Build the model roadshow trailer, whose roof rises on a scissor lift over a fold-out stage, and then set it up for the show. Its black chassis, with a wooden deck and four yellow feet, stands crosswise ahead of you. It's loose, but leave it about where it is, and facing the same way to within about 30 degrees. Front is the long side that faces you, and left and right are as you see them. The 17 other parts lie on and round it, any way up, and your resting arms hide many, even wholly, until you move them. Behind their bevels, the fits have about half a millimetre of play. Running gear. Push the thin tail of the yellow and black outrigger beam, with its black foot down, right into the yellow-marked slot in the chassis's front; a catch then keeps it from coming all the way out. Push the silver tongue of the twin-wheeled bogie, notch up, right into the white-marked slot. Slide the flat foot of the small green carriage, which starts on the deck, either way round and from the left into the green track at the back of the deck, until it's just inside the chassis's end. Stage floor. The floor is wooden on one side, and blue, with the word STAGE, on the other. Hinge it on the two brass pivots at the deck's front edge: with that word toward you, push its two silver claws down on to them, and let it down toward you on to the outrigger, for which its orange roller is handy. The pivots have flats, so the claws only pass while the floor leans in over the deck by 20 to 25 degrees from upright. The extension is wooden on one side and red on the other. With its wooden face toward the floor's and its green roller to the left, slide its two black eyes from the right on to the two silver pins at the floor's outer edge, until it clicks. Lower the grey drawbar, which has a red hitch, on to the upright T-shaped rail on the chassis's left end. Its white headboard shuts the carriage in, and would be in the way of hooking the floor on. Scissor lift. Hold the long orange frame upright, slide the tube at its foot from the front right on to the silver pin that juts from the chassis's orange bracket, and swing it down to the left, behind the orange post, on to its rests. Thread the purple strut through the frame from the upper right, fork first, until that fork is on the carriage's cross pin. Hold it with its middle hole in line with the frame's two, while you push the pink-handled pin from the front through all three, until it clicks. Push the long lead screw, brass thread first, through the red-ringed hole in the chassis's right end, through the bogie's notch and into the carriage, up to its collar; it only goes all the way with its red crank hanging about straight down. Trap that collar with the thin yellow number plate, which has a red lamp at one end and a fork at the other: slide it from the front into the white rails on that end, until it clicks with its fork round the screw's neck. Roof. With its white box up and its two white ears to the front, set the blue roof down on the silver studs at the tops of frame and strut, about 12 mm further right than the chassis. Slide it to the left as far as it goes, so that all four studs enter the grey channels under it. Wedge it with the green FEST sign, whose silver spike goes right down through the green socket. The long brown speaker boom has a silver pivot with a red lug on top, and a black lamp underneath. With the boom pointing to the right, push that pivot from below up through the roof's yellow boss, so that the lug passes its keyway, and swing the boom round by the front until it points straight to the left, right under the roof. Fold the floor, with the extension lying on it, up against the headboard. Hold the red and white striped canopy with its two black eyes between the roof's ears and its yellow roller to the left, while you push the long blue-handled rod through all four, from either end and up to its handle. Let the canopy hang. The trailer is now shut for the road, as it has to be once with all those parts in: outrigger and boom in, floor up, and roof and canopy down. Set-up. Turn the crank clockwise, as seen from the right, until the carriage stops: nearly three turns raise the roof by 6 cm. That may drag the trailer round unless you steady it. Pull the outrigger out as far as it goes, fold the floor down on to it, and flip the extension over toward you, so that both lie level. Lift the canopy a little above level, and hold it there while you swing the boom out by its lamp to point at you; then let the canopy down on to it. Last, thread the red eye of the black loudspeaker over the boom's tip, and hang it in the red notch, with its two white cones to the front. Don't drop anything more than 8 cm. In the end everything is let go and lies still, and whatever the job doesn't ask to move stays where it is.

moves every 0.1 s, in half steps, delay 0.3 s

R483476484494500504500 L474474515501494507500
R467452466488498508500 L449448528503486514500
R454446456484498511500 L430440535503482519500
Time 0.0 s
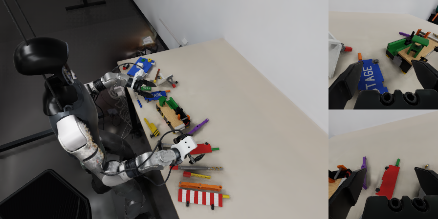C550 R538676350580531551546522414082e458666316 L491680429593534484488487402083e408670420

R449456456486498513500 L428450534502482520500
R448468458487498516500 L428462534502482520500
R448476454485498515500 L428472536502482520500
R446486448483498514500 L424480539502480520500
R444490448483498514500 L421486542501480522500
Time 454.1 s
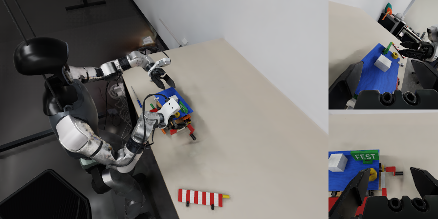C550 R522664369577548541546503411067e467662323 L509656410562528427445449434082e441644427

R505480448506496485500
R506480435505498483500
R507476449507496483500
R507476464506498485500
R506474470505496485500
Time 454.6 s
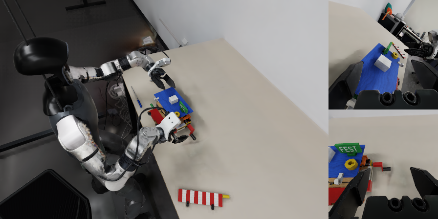C550 R522664358577543547550506414067e461661309 L509656410562528427445449434082e441644427

R503478473502494486500
R502478470500496485500
R501478477500496485500
R501480477500496485500
R503482477499496487500
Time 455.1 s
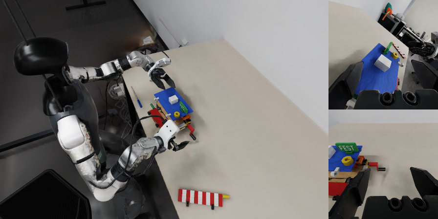C550 R521662352577536552555504417067e456659302 L509656410562528427445449434082e441644427

R503482477499496487500
R502482479498498488500
R505486483500500491500
R506488487499502493500
R507490490498502495500
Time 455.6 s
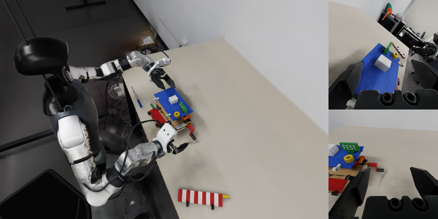C550 R520660349576531557559501420067e452658299 L509656410562528427445449434082e441644427

R506494487
R505494489
R505494489
R504494491
R502496494
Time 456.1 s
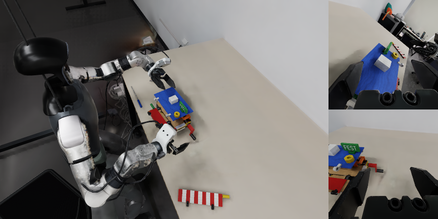C550 R520659349577530557560499420067e452657298 L509656410562528427445449434082e441644427

hold
hold
hold
Le490480518
Le485456530
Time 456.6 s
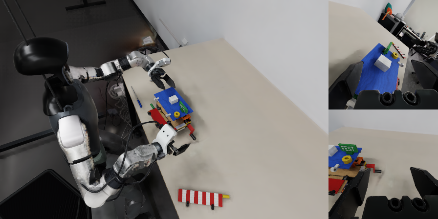C550 R521658348578529556559498419067e452657298 L509656410562528427445449434082e441642428

Le485436530
L499510493495500502500e495442517
L500514511497494503500
L506504531500486500500
L513482536501486492500
L515474535502486490500
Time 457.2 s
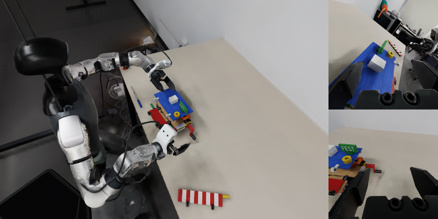C550 R521658348578529556559498419067e452657298 L507658406556529423442446438082e439635431

L511478524501492492500
L506486511500496496500
L502494505
hold
hold
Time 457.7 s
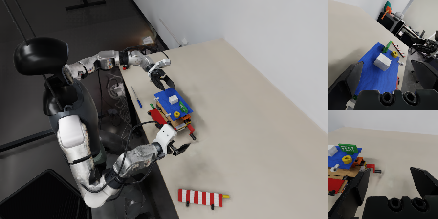C550 R521658348578529556559498419067e452657298 L509656410561528426444449434082e439634431

hold
hold
hold
L507502518509484500482
L515506537515470500482
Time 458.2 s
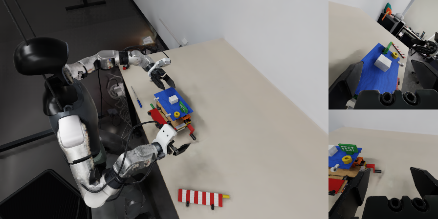C550 R521658348578529556559498419067e452657298 L509656410562527426444449434082e438633432

L519506547518462499489
L523506543518462499500
L521506546519462497500
L518506549519460497500
L516504555519460497500
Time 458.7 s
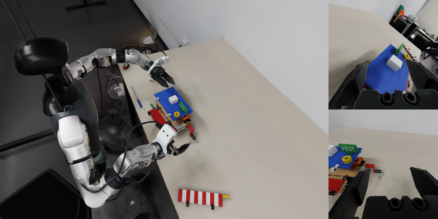C550 R521658348578529556559498419067e452657298 L512657419577536447462459417064e434632435

L515502557519460497500
L513504560519458497500e487520505
L511506561517456496500e488524503
L509502565517456496500
L510498563517458496500
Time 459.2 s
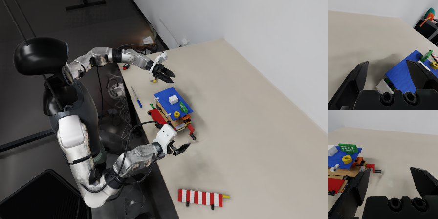C550 R521658348578529556559498419067e452657298 L515660432589541479491472404064e431634437

L504508567515456496500
L501516564512456497500
L495522561510456498500
L492522558509456500500
L485530561508452501500
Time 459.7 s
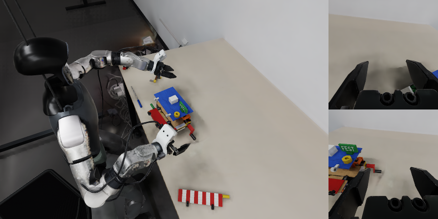C550 R521658348578529556559498419067e452657298 L516663445590541513522482404064e430638436

L482536557506452502500
L476540551505454504500
L470542548505454504500
L464546539503454508500
L460550533501454507500
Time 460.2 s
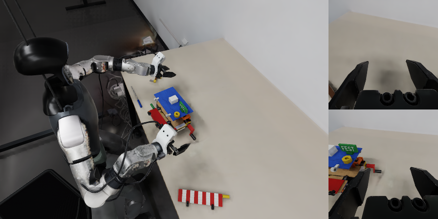C550 R521658348578529556559498419067e452657298 L513671456579543545554487417064e431643434

L454550526500454509500
L449550522500454511500
L445544516500454511500
L443542510500456511500
L462526503499472506500
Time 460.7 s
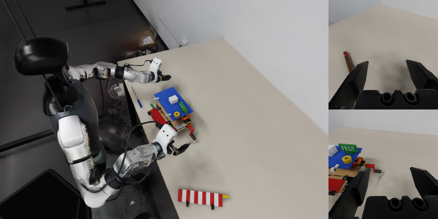C550 R521658348578529556559498419067e452657298 L504681461558548566578491438064e432648431

L463518504501474507500
L461516499500474509500
L461518494499474508500
L474512495500484504500
L481508494499488502500
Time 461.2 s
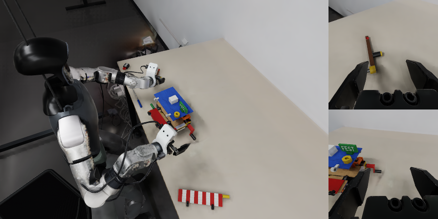C550 R521658348578529556559498419067e452657298 L495687462536552578592496460064e433652429

L482506492500488504500
L482506492500488504500
L482506492500490504500
L483504493499490502500
L484506491499492502500
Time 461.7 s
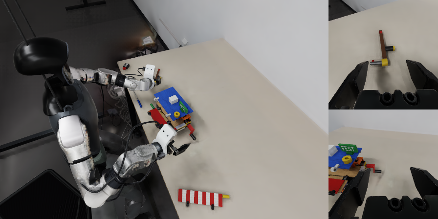C550 R521658348578529556559498419067e452657298 L490689462523554581596499473064e433653428

L483506493499492502500
L490506493
L496502494
L500502496
L501502494e499512493
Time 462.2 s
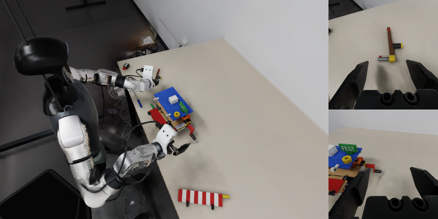C550 R521658348578529556559498419067e452657298 L486690461516555582598500480064e433654427

L500502496
hold
L503498499
hold
hold
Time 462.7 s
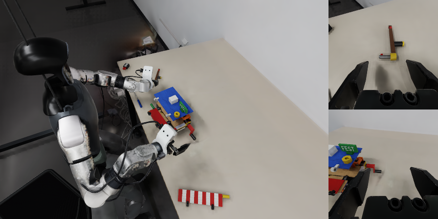C550 R521658348578529556559498419067e452657298 L486690461516555582598500480064e432655427

hold
hold
hold
hold
L500510509501498503500
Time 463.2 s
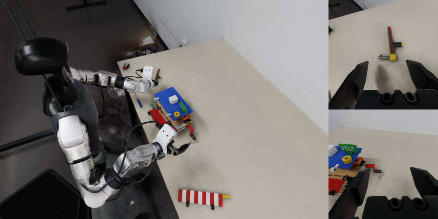C550 R521658348578529556559498419067e452657298 L486690461517554582598500480064e433656426

L502520516
L501522522500498504500
L501514522
L503508519
L502508516
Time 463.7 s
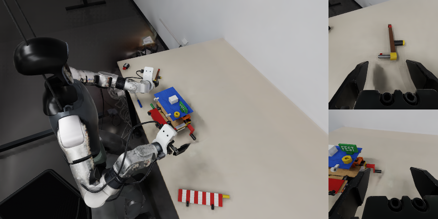C550 R521658348578529556559498419067e452657298 L487693463515555582598502480064e434656425

L504508515
L504508515
L503510514
L502506512
L501502507
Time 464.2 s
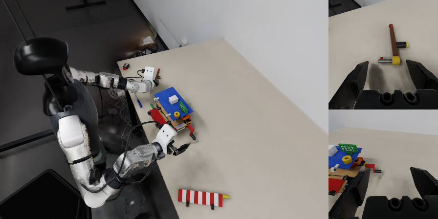C550 R521658348578529556559498419067e452657298 L487695466515555582598503480064e435656424

hold
hold
hold
hold
hold
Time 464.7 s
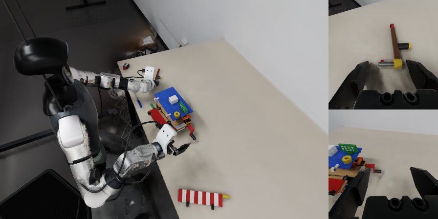C550 R521658348578529556559498419067e452657298 L487696467515555582598503481064e436656423

L501500498502500501460
L501500498502500501460
L500500500502500501460
L499498502501500498464
L499498502501500498464
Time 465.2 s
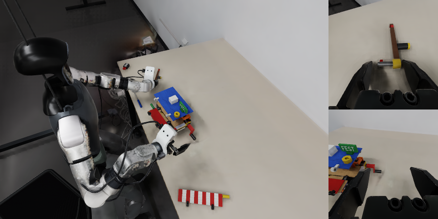C550 R521658348578529556559498419067e452657298 L487696467515555582598503480038e437655423

L500498500500500500464
L497472501
L497444501
L501452498
L506478492
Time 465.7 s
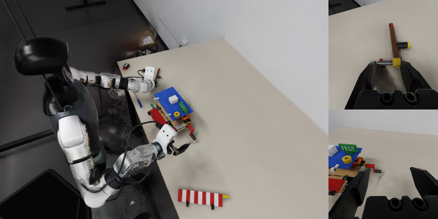C550 R521658348578529556559498419067e452657298 L487695467514554583598503481038e436655424

L505498493
hold
hold
hold
hold
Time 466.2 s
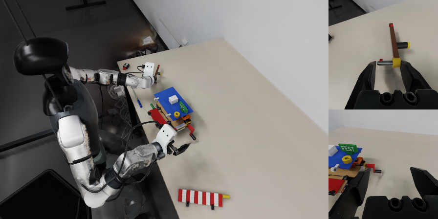C550 R521658348578529556559498419067e452657298 L487689467515554583598503480038e434653427

hold
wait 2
L522480494509514493490
L546460489516526487490
L563444486525538483490
L565442485527538483490
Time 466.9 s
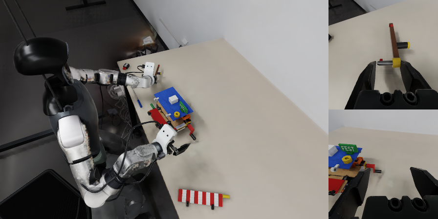C550 R521658348578529556559498419067e452657298 L488688467516554582598503480037e435653427

L563440479529540484490
L562438477529538484490
L558438471529540484490
L556436466528540486490
L552436459528540486490
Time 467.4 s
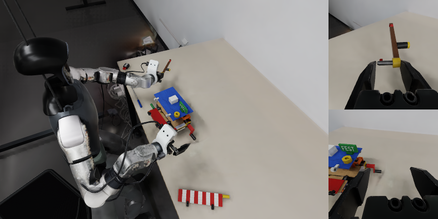C550 R521658348578529556559498419067e452657298 L501677463545536582588497453037e435651428

L550436454528538486490
L546438450530538487490
L543438447530538487490
L537440444530538487490
L534440441529538489490
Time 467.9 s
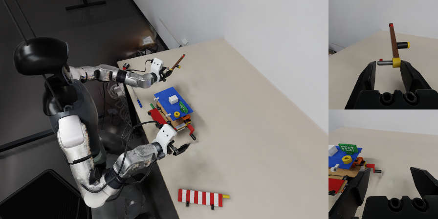C550 R521658348578529556559498419067e452657298 L512665455570516570571501429037e435649429

L530442437531538489490
L527444433533538490490
L521448431533536490490
L518448429533536490490
L512452427533536490490
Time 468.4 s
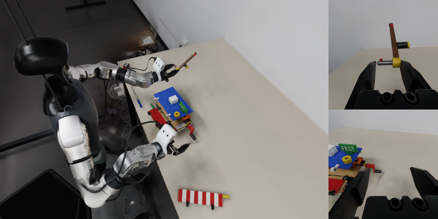C550 R521658348578529556559498419067e452657298 L520653442587497549548513414037e436646430

L509454428534534491490
L506458426534534493490
L501462426535532494490
L497466427535532494490
L495472426537530494490
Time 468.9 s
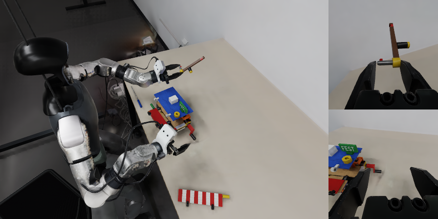C550 R521658348578529556559498419067e452657298 L523644427596484521526533409037e436642431

L492474427537530494490
L490478428537528494490
L486484433538526497490
L482488436540526498490
L482492440540524498490
